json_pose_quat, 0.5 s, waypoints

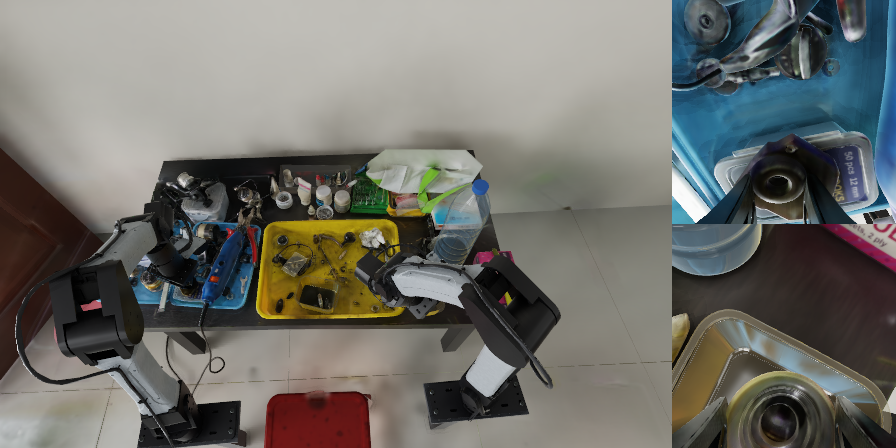R 238 -247 51, 28 -56 -78, -86 -51 5, 53. L 320 349 53, -3 1 -100, -43 -90 1, 26. Camera -113 -20 925, 55 -2 -84, -8 -100 -3
{"right": {"position": [0.238, -0.247, 0.051], "rotation": [0.186, 0.824, -0.459, 0.274], "gripper": 0.053}, "left": {"position": [0.320, 0.349, 0.053], "rotation": [0.000, 0.975, -0.223, -0.013], "gripper": 0.026}}

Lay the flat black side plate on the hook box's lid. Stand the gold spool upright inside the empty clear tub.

{"right": {"position": [0.243, -0.245, 0.053], "rotation": [0.174, 0.819, -0.468, 0.284], "gripper": 0.066}, "left": {"position": [0.320, 0.347, 0.055], "rotation": [0.000, 0.975, -0.223, -0.011], "gripper": 0.041}}
